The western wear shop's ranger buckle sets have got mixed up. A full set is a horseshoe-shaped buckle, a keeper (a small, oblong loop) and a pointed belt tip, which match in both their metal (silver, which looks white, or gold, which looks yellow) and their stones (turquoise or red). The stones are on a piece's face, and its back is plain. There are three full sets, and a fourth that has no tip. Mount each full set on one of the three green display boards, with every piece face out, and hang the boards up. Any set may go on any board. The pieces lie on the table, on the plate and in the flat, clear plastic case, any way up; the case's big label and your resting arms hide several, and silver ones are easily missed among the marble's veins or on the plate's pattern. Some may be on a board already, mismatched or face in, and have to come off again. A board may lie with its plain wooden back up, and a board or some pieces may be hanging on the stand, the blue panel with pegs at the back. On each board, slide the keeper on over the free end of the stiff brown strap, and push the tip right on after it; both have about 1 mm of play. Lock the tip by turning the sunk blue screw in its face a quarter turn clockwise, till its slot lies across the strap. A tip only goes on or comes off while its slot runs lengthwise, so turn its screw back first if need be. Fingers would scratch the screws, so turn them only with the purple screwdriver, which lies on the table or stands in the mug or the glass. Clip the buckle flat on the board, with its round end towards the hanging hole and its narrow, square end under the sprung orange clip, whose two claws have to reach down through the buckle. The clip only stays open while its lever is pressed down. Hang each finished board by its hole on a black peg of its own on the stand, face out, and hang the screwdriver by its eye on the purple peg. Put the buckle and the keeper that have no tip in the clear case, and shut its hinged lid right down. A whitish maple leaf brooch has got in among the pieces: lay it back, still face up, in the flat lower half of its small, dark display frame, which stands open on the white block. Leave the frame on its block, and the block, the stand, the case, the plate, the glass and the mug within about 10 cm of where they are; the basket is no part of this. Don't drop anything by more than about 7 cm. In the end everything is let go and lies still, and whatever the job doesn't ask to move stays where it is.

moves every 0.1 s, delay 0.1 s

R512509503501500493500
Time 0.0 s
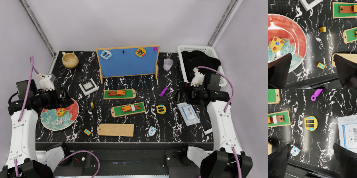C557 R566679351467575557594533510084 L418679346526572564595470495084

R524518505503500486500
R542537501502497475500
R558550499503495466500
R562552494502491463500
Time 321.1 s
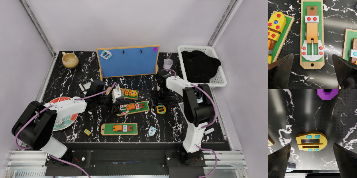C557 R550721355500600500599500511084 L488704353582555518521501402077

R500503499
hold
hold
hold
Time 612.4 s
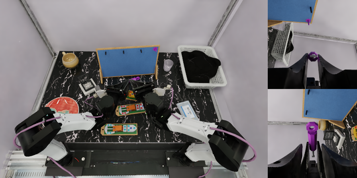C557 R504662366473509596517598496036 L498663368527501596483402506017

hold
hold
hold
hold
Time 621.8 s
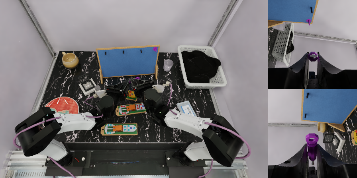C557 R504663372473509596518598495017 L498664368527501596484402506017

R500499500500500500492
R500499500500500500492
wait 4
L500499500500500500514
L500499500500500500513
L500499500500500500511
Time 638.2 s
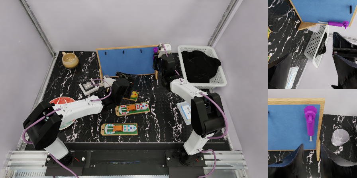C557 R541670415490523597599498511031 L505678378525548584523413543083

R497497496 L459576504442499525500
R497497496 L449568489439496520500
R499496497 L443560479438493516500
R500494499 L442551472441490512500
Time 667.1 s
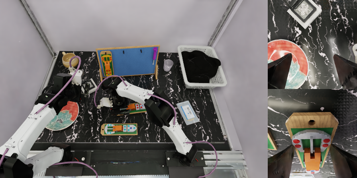C557 R494717353500600497485503599068 L433681358509571570598507479084

R488432584539532525490 L500505491497502500500
R494433596543539530490 L500504493
R499435600545544533490 L500504494
R507436596544546535490 L500504496
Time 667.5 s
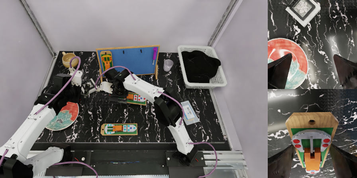C557 R491705370482596523513479597068 L433682357510572569597507478084

R511431593544547538490 L499504497
R516422588545546542490 L499504498
R520412585546546545490 L500503499
R527404579547545548490 L500502500
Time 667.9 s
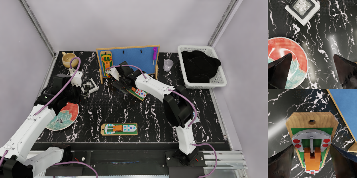C557 R497699389474579556555465576068 L433682356511573568597507477084

R533398574548544550490
R540406562547541550490
R545413551545539549490
R541431536536532540490
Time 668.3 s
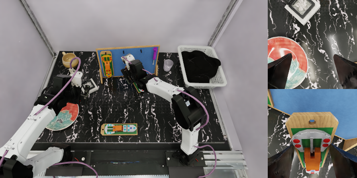C557 R507690404477550583588474541068 L433683356511573568597507477084

R536445525528526532490
R524448520523519523490
R516449517519515517490
R510449517517512512490
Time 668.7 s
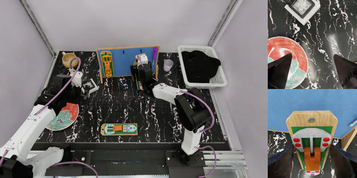C557 R516688407484534592597489521068 L433683356511573568597507477084

R508450516516510510490
R509451516516510509490
R509451516516510509490
R508453515515509508490
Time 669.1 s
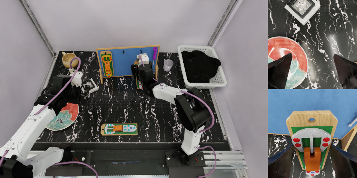C557 R516686408485532594598492518068 L433683356511573568597507477084

R506458513513507507490
R504465510511505505490
R501475508508503504490
R499488504504501502490
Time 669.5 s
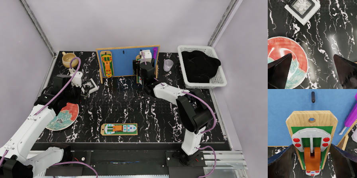C557 R518677411490521597599496511068 L433683356511573568597507477084

hold
R499506499
R499507499498498499490
R499507499498498499490
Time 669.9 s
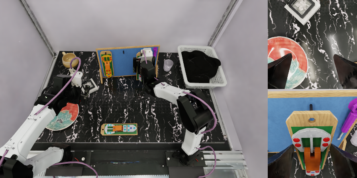C557 R519673412491517598600498509068 L433683356511573568597507477084

R499507499498498499490
R498507498498499499490
R498507498
R498507498
R498507498
R498506498
R499506498
R499506499
R499506499
R499505499
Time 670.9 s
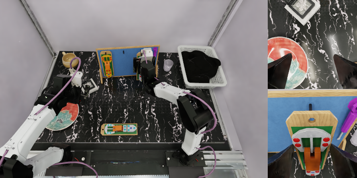C557 R519674412491517598600498509068 L433683356511573568597507477084

R500505499
R500504500
R500504500
R500504500
R499505504
R498507508
R497510511
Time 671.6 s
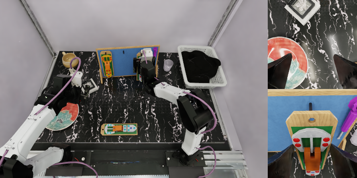C557 R519674412491518598600497509068 L433683356511573568597507477084

R496509514
R497501516
R498493516503500502490
R500488514504500502490
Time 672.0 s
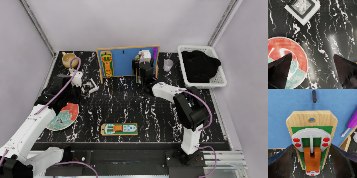C557 R518680413491522597599496510068 L433683356511573568597507477084

R501488511504501502490
R501490509503501501490
R501491508503501501490
R501491508503501501490
R501491508503501501490
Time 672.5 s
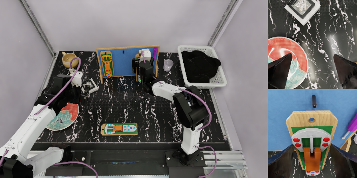C557 R518680415491521597599496510068 L433683356511573568597507477084

R501492507503501501490
R501493505
R501496502
R500497501
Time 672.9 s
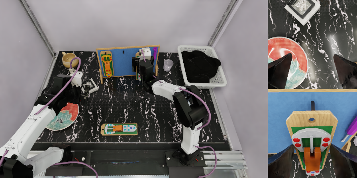C557 R518678416491520598599497510068 L433683356511573568597507477084

R500497501
hold
hold
hold
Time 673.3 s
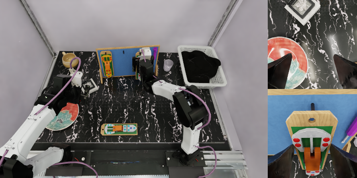C557 R518677417491519598599498510068 L433683356511573568597507477084

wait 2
R500501500
hold
R501502501
R501502502
R501501503
R500501504
R500500504
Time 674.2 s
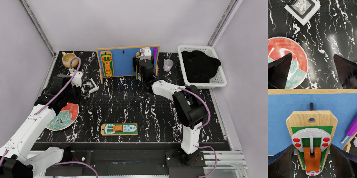C557 R518678417491519598600497509068 L433683356511573568597507477084

R500500505
R500501505
R500501505
R500501504
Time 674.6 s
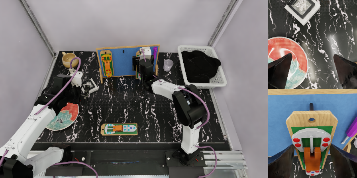C557 R518678418492518598600498509068 L433683356511573568597507477084

R500502504
R500502502
R500502502
R500502501
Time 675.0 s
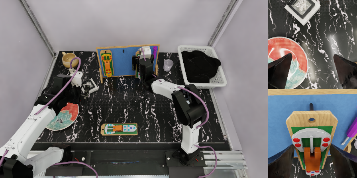C557 R518677419492518598600498509068 L433683356511573568597507477084

R500502501
R500502501
R500502500
R500502500
R500502499
